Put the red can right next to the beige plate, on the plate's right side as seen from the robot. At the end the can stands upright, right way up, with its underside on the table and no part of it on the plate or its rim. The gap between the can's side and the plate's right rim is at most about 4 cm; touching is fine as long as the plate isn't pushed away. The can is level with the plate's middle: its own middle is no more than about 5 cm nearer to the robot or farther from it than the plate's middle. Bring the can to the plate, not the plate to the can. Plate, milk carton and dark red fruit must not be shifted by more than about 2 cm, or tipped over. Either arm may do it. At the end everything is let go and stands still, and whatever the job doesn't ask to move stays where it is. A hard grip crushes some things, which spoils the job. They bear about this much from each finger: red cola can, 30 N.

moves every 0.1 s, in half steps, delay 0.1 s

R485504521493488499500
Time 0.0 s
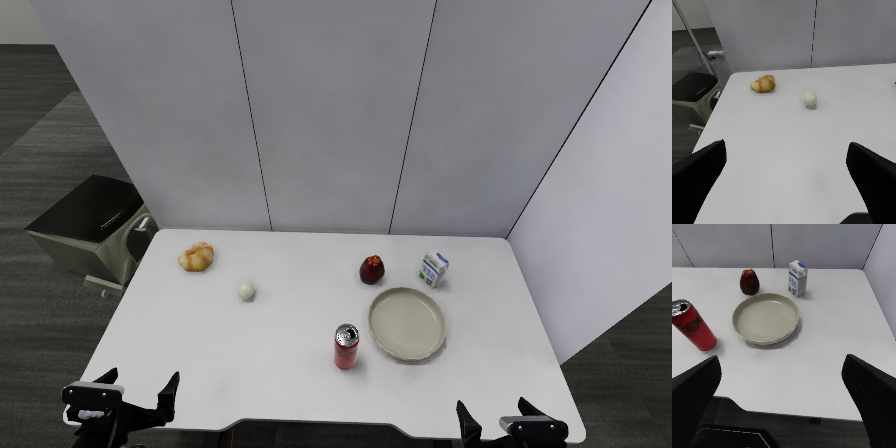C547 R562657293494550586600503506100 L412654302499547588600508497100

R471508544487478497500
R453512563481468495500
R442516569480464493500
R456512549485474496500
R450512544485474496500
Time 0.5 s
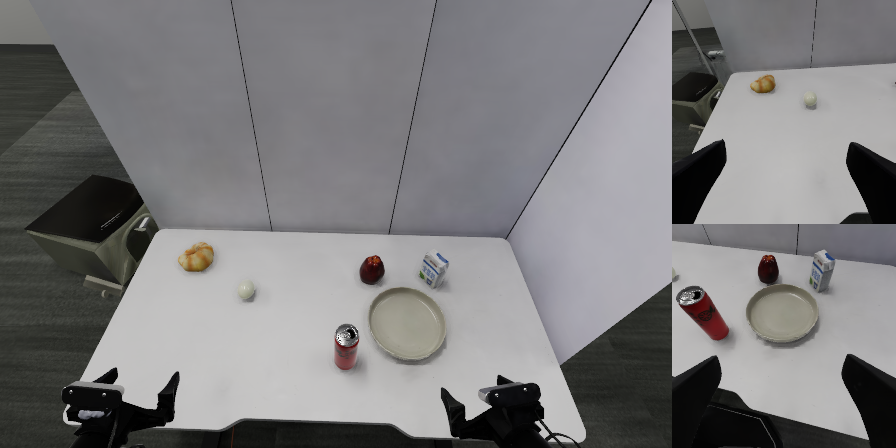C547 R555659303480560577597501524100 L412654302499547588600508497100

R443514546484472494500
R448510540487476494500
R443506541489480494500
R440508544489480491500
R444508542491480492500
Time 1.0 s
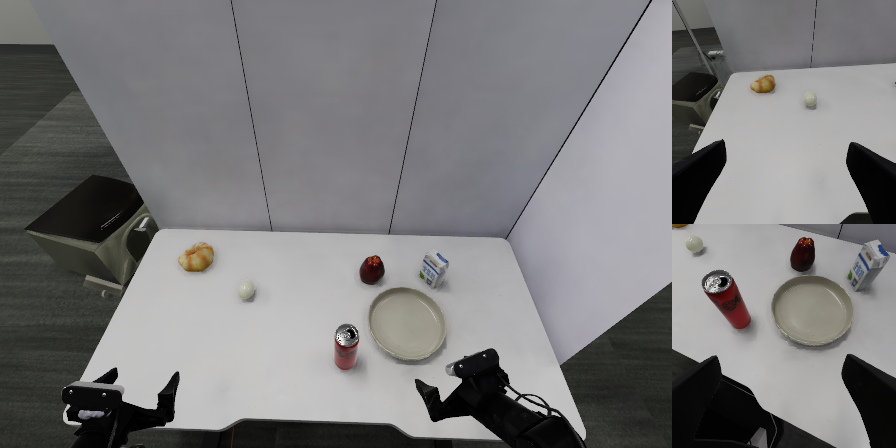C547 R543663310469570565591501542100 L412654302499547588600508497100

R437510538492478491500
R425512537489476491500
R424514535489476491500
R424516535489478491500
R425518531491478492500
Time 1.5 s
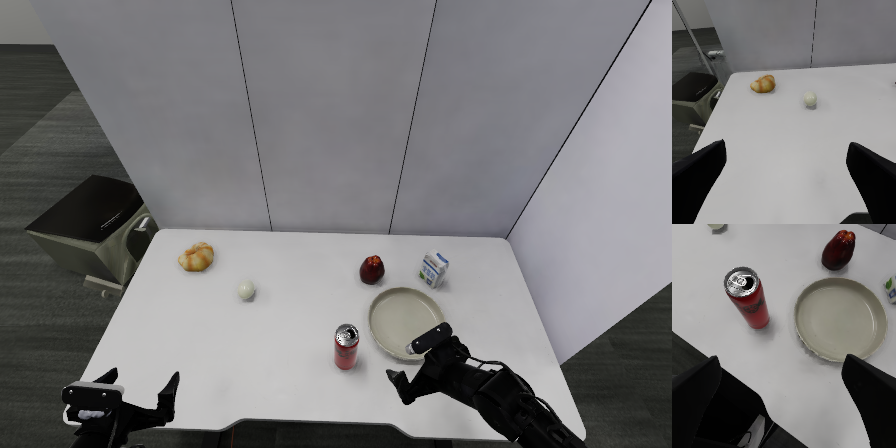C547 R529666316465577553583499556100 L412654302499547588600508497100

R427518528491480492500
R441514521494484495500
R452512520495490496500
R459514518497492497500
R463510519498494499500
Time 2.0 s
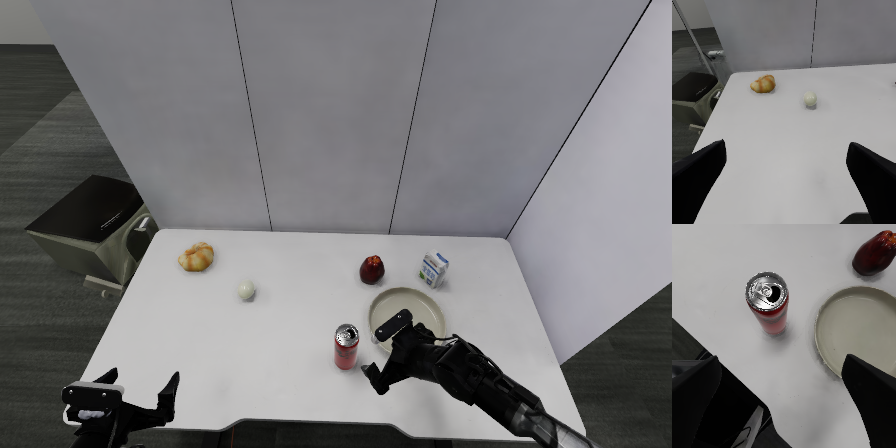C547 R518670320464582544577499564100 L412654302499547588600508497100

R469510516498496499500
R474508515
R477508512498496499500
R479506513
R480506512
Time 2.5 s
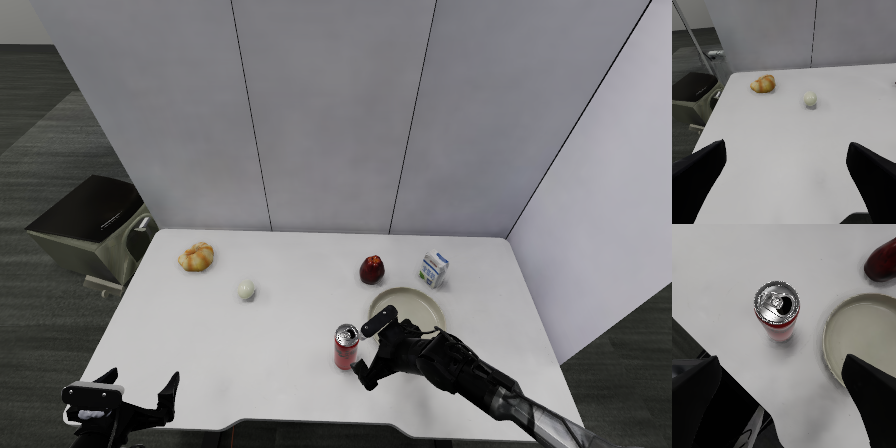C547 R514672322464583542575499566100 L412654302499547588600508497100

R480506512498496499500
R485506511
R490504509
R493502505
R493502505
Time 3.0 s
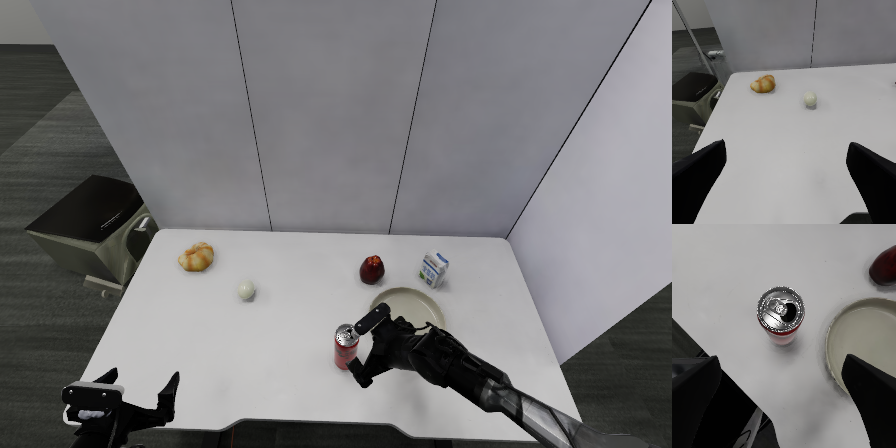C547 R512672323464584541574499567100 L412654302499547588600508497100

R495502506
R495502506
R496500505
hold
hold
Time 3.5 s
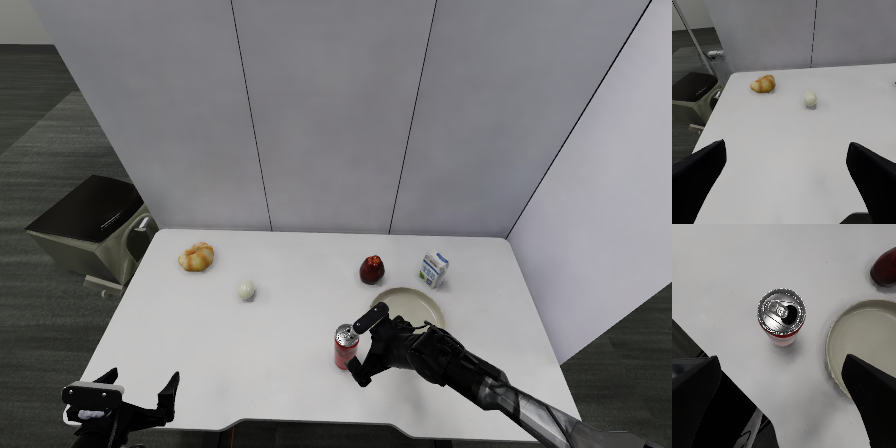C547 R511673324464584541574499568100 L412654302499547588600508497100

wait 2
R487518513
R474536525
R465550536
R463552542
R465548539503500500495
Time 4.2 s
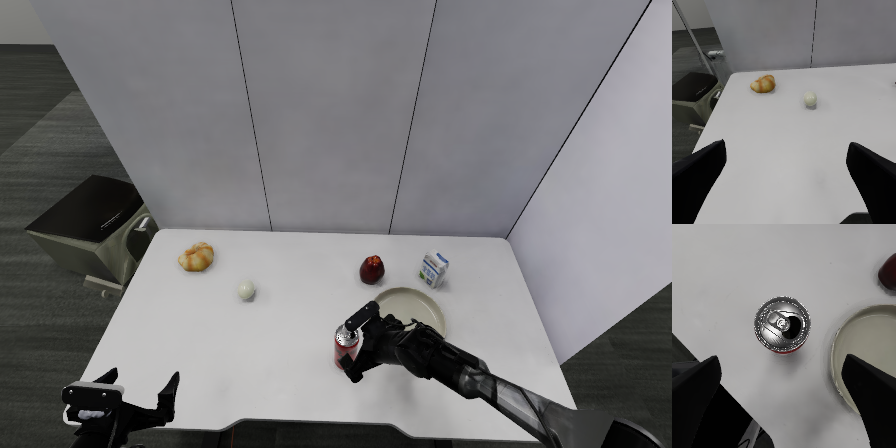C547 R506680329464584540573499568100 L412654302499547588600508497100

R468544536503500500495
R473538529503500500491
R477534525503500500491
R482526519503500500491
R484522516502500501491
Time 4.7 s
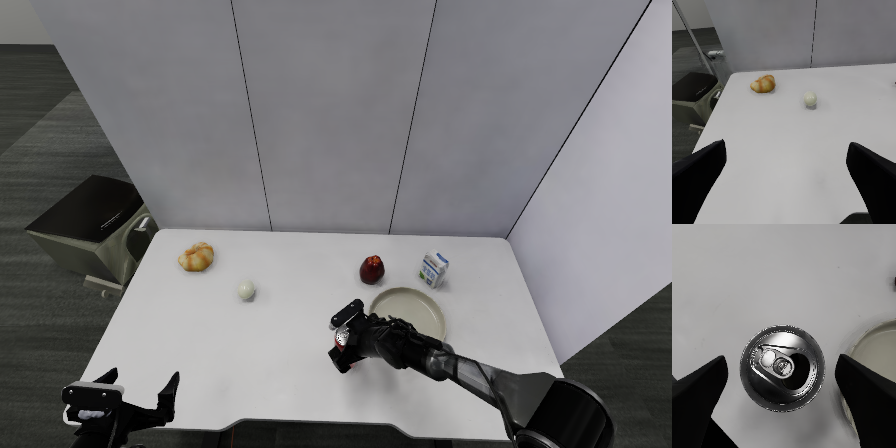C547 R501689335464584540574499567086 L412654302499547588600508497100

R491512508502498501491
R496504505503498500491
R499498502501500498491
R500500500500500500491
R501500498500500500491
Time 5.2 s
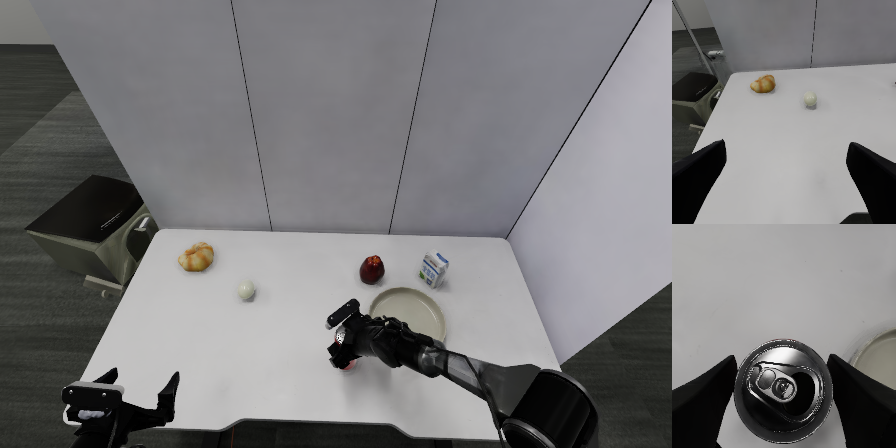C547 R499690336464584541574499567069 L412654302499547588600508497100

R503502497500498497491
R501502498498500499491
R501500498500500500491
R501502498500500500491
R501502498500500500491
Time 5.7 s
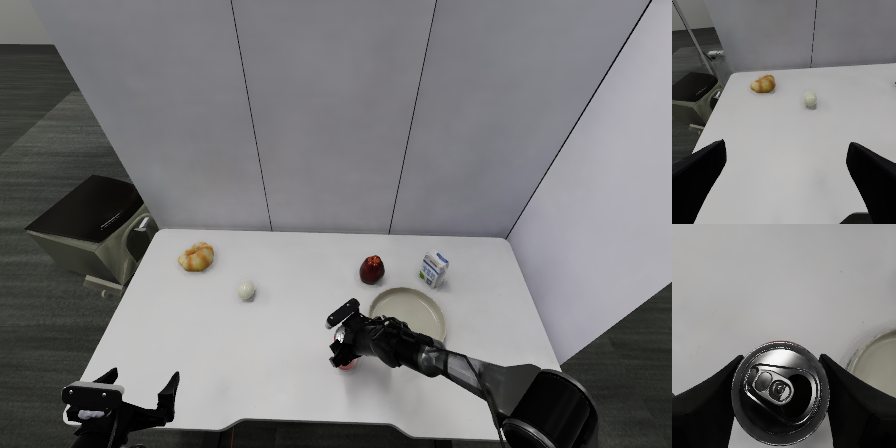C547 R499690336464584541574499568057 L412654302499547588600508497100

R501500498500500500495
R501500498500500500495
R501480498500500500495
R501460498500500500506
R501434498
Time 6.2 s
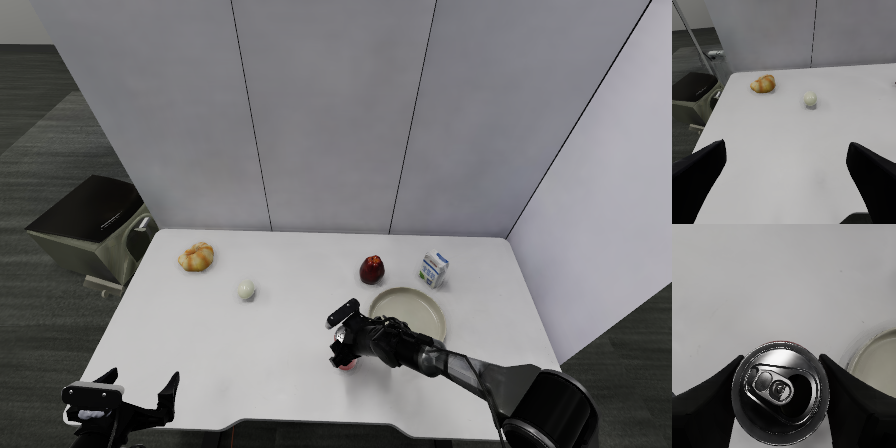C547 R500689336464584541574499568057 L412654302499547588600508497100

R499412502
R498434499
R500464497
R500486497
R500490497
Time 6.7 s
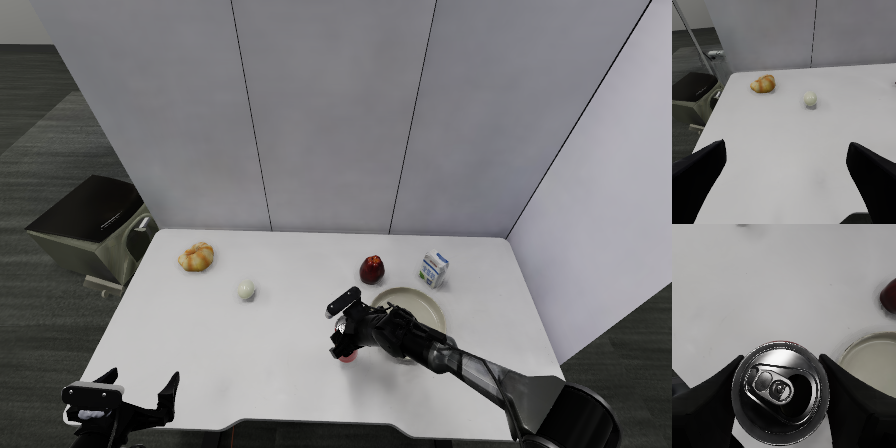C547 R500679336465584541574498568057 L412654302499547588600508497100

R498490499
R497490500
R497490500
R498492499
hold
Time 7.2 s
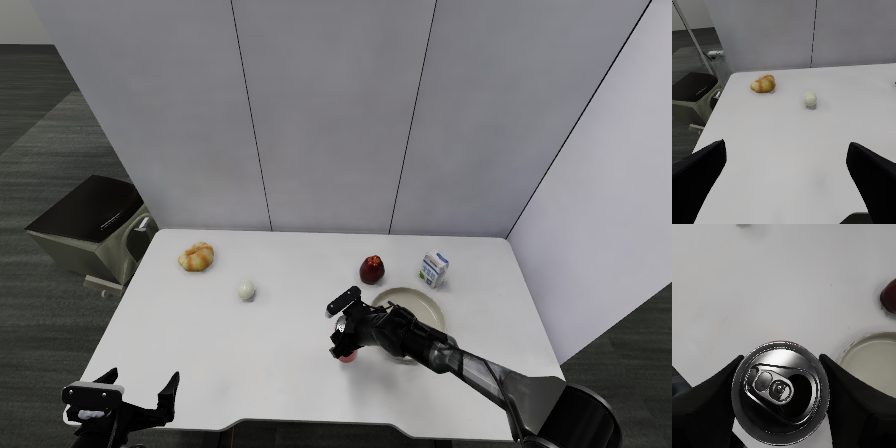C547 R500678336464584541574498568057 L412654302499547588600508497100

hold
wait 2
R526496509500508500500
R556490518500516500500
R579488521498524499500
R593494523497526497500
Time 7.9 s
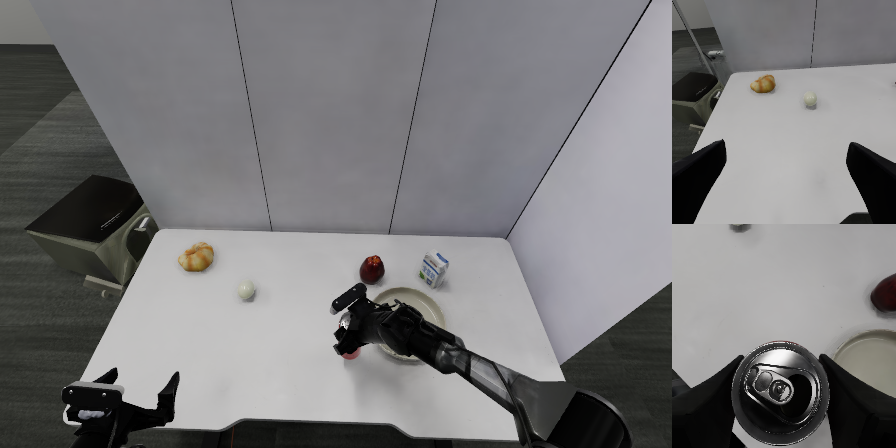C547 R505675338466583544577498563057 L412654302499547588600508497100

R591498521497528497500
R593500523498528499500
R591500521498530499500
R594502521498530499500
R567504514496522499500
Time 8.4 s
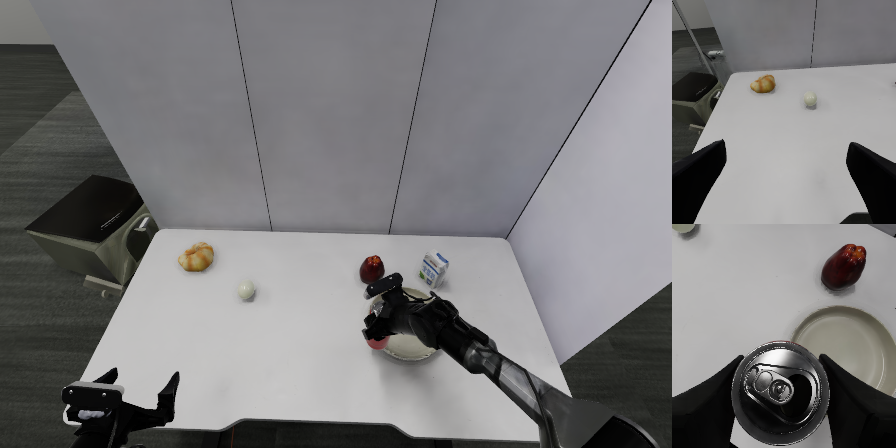C547 R523673343475583550588499547057 L412654302499547588600508497100

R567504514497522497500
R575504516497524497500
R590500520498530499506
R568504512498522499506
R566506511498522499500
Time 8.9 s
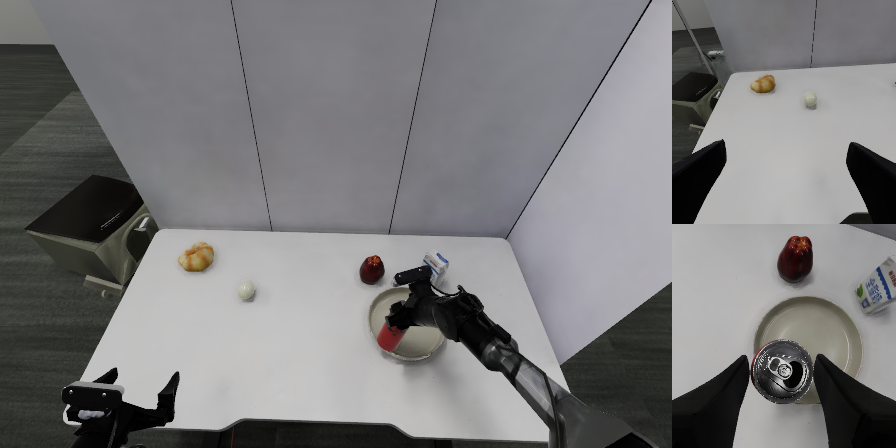C547 R537671347483583553595499532051 L412654302499547588600508497100

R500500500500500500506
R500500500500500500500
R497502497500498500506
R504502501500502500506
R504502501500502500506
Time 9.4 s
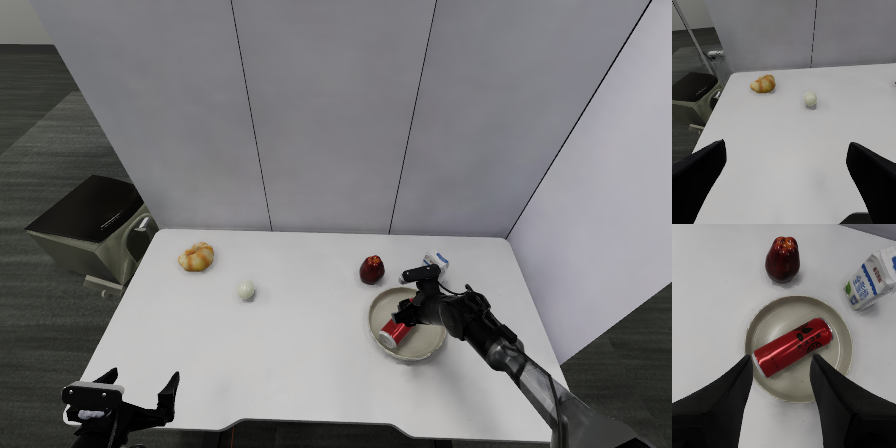C547 R538671348484583554595499531044 L412654302499547588600508497100

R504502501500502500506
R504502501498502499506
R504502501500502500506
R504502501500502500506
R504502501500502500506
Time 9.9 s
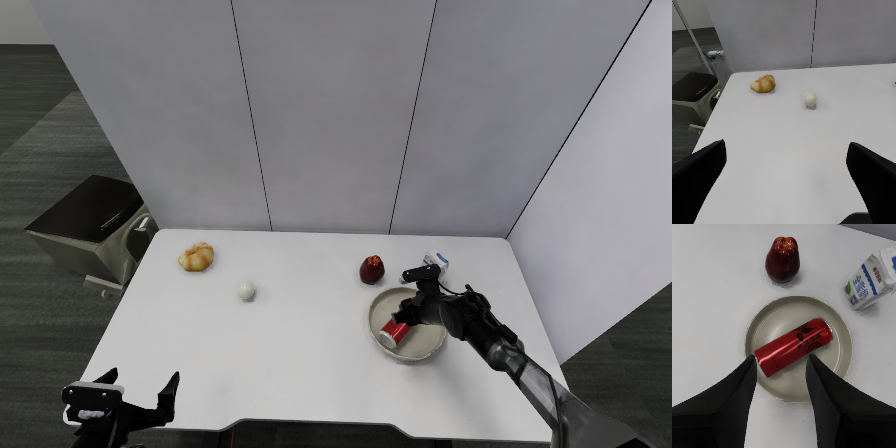C547 R538671348484583554595499531038 L412654302499547588600508497100

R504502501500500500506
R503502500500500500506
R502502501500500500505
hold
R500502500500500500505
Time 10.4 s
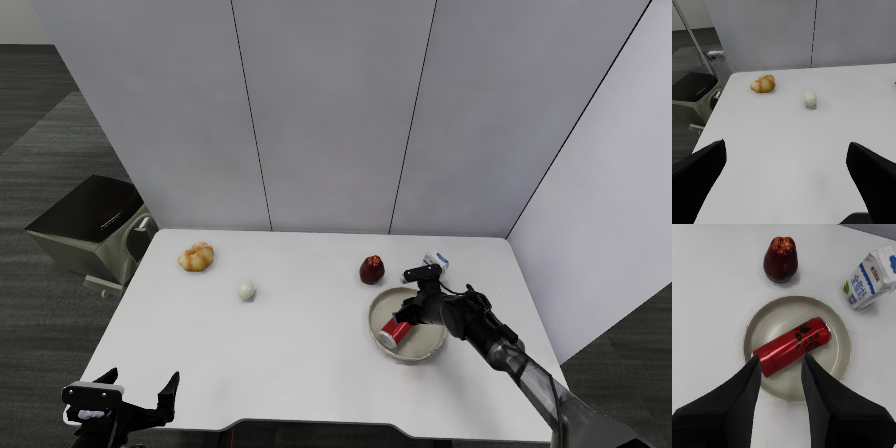C547 R539671348484583554595499530031 L412654302499547588600508497100

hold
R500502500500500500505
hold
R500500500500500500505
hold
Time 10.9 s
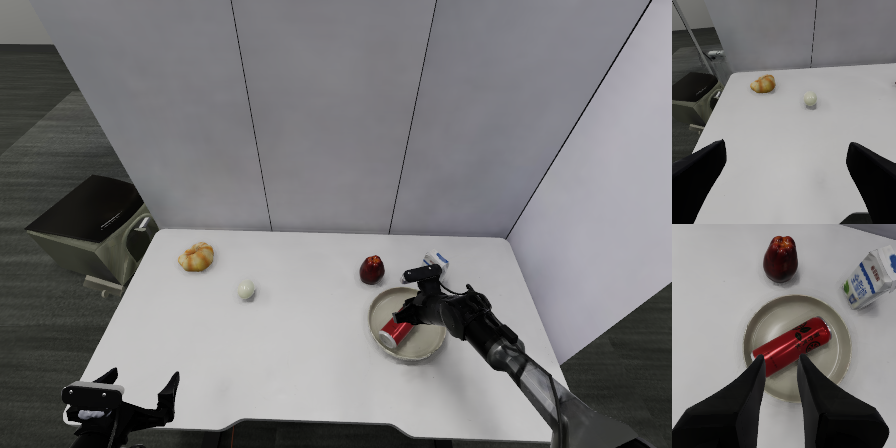C547 R539671348484583554595499530023 L412654302499547588600508497100

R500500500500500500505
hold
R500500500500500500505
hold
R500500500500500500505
